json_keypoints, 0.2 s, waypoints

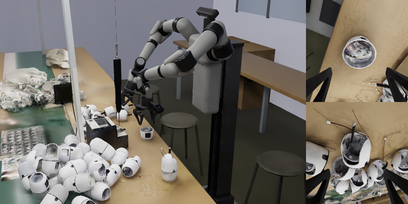R 376 -274 107, 41 3 -91, 36 91 19, 89. L 338 11 101, 2 0 -100, 91 42 1, 89. Camera 930 1692 857, -33 -88 -34, -94 35 0
{"right": {"points": [327.0, -277.8, 216.8, 356.2, -324.0, 96.9, 395.4, -224.5, 117.6]}, "left": {"points": [335.9, 11.0, 221.2, 387.4, 33.4, 101.9, 288.2, -12.1, 100.5]}}

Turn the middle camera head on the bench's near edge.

{"right": {"points": [327.0, -277.8, 216.8, 356.0, -324.6, 96.8, 395.6, -224.1, 117.6]}, "left": {"points": [336.2, 16.3, 201.2, 385.6, 40.9, 81.3, 287.8, -9.4, 81.1]}}
